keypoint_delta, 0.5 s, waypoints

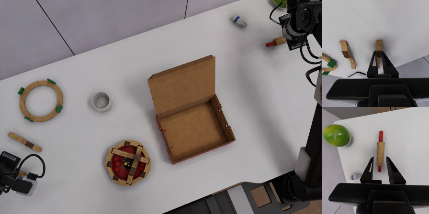R 414 790 450, 28 90 33, 32 23 -92, 34. L -431 822 18, -8 100 4, -40 0 -91, 13. Camera 843, 0 97 26, 100 0 0

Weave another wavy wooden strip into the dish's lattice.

R500500500498499504501501496 L607465516521502519489499499
